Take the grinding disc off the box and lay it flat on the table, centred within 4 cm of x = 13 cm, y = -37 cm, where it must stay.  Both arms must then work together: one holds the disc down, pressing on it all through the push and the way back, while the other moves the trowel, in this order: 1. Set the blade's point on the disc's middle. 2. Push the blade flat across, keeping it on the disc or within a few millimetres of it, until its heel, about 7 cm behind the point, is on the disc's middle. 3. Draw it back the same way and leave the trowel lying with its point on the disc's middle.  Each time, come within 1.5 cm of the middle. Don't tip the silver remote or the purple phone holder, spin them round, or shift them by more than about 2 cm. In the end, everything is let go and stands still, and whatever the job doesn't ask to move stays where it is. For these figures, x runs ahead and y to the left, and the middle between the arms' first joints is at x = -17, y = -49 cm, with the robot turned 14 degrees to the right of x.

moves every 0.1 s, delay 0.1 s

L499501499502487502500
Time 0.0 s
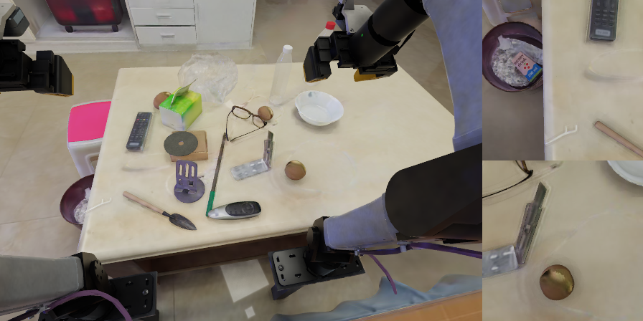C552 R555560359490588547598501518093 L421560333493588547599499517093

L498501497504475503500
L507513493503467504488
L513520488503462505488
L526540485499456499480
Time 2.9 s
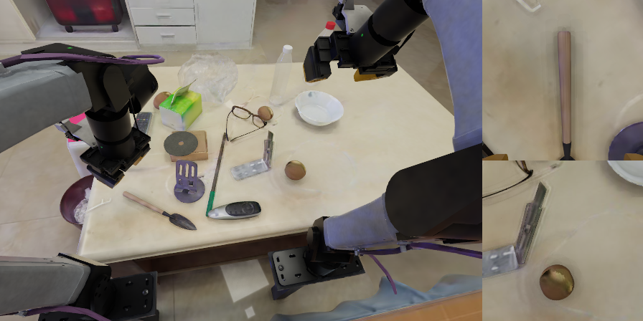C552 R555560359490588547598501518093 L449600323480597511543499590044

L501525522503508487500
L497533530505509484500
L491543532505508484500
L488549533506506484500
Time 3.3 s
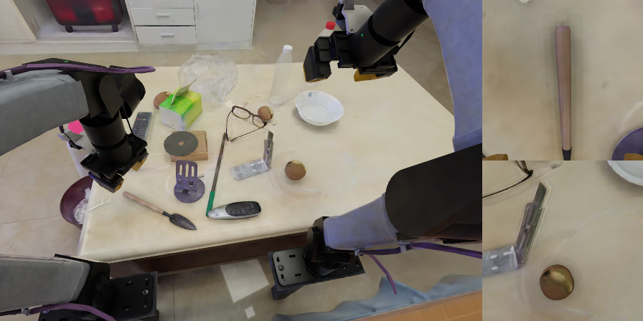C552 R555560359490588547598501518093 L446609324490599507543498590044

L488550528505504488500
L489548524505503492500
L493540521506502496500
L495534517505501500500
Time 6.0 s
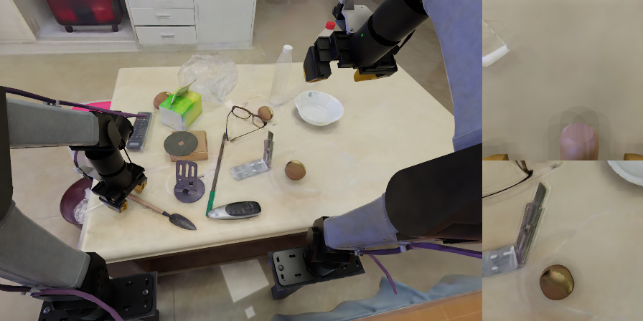C552 R555560359490588547598501518093 L441636325501600499541501591043

L500502503502500501484
L500502503502500500484
L500502503502500500484
L500502503502500500485
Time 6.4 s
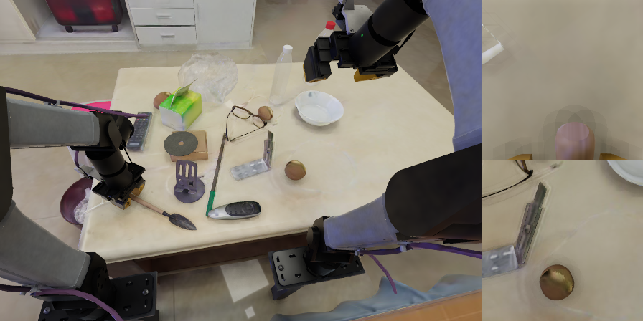C552 R555560359490588547598501518093 L441636325501600499541500591022

L500501502501500500488
L499501500501500501491
L499501500500500501495
L499501500500500501495
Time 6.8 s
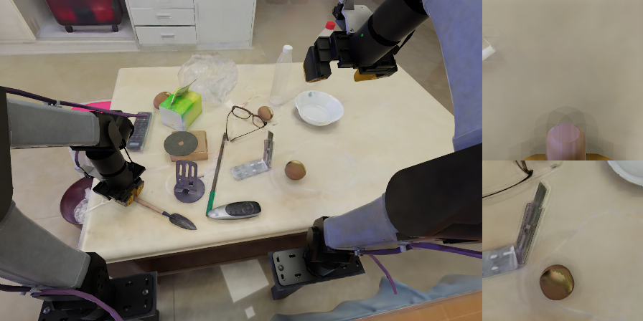C552 R555560359490588547598501518093 L441636326501600500541499591012

R495498503503508501500 L495493505503500501495
R490496507507516501500 L491486510505500501490
R474505512507520501500 L484478509505498501490
R463512516508522500500 L478470509505497501490
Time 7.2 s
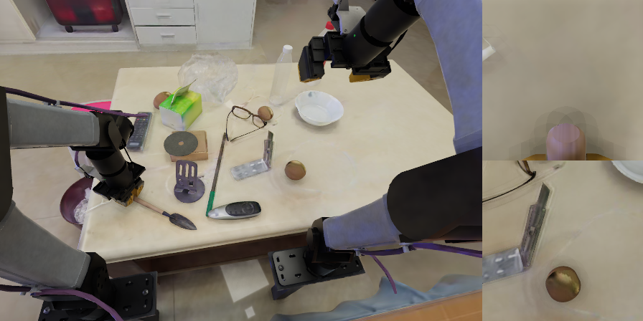C552 R551561360492588547599502514093 L441636326501600500540499591012

R450519515507524502500 L469463508504492501490
R442523514507526505500 L464458507503490502490
R437525515506529508500 L456463504501482502490
R434528516504530510500 L450468500499476502490
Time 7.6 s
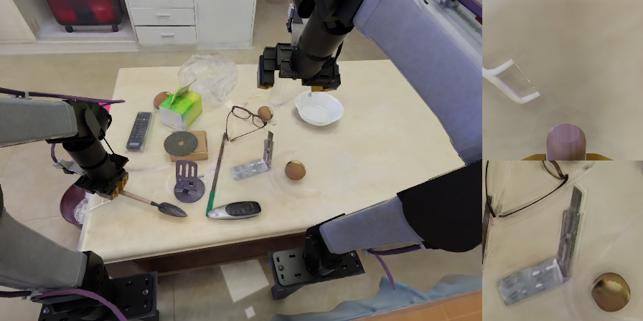C552 R531569360497587548600503502093 L432629327501600503528497596012

R435531515503531510500 L441477500500469502490
R435532513502530509500 L434484503501463503490
R435531512502529508500 L431493502500460503490
R434528513503529508500 L430497501499458503490
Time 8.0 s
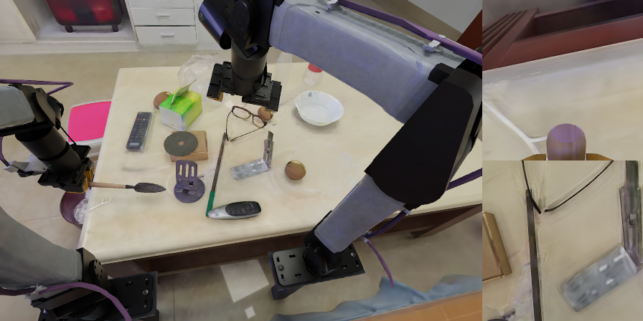C552 R508583361502590544598507481093 L414625327499600504495496600012

R434527513504528508500 L433498502499460503490
R433528512503527507500 L435498504499463503490
R435530511503525506500 L444497506499471503490
R438532508502524504500 L452496507499477503490
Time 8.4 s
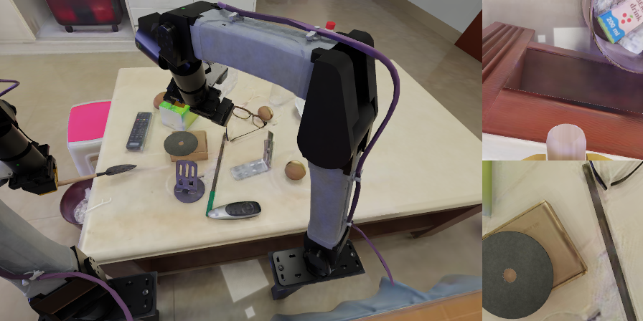C552 R483594364504591542591514461093 L394627327499600501456498590012

R451534502500521500500 L469496505499488502490
R462535496499519497500 L482497502498495500490
R481537488497516493500 L490495499
R494539483497514490500 L492494499
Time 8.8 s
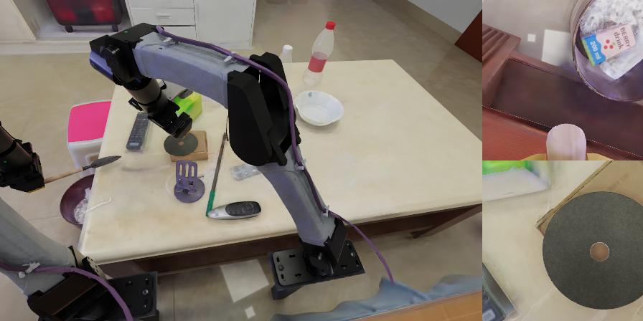C552 R461606366505591541582520446093 L386629329498600500445499584012

R505535481496511489500 L492492500
R508530483497508489500 L491492500
R510519489498504490500 L491492500
R511513493499501490500 L491492500
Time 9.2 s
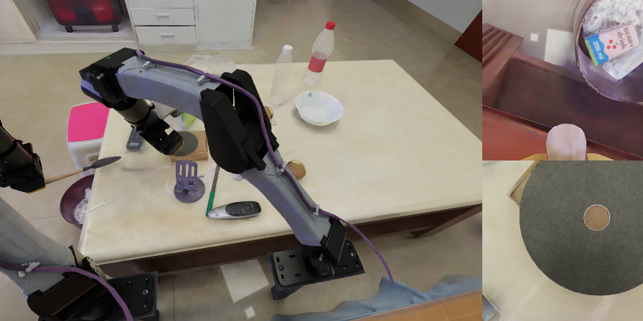C552 R458616362512593536578514438093 L386629329499600500445499584012

R512508495499500490500 L493493499
R512507496499500491500 L497497498
R512506496499500491500 L499499498
R512505496500500491500
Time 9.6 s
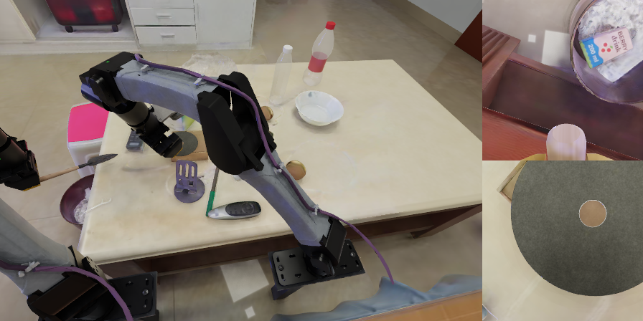C552 R458617361513593535577513438093 L384627329498600500444499583012

R512505496500500491500
R511505496500500492500
R510504496500500493500
R507502497500500495500
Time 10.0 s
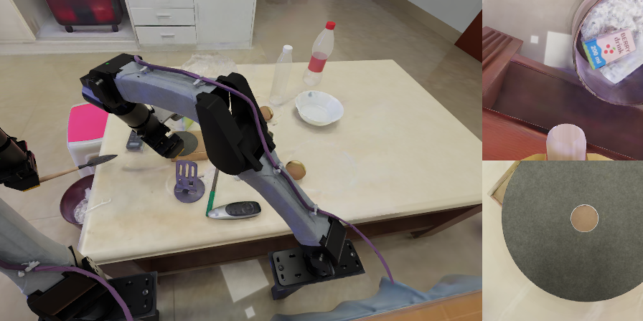C552 R459618361516592535578510438093 L384627329498600499444500583012

R505501498500501497500
R503500499
hold
hold
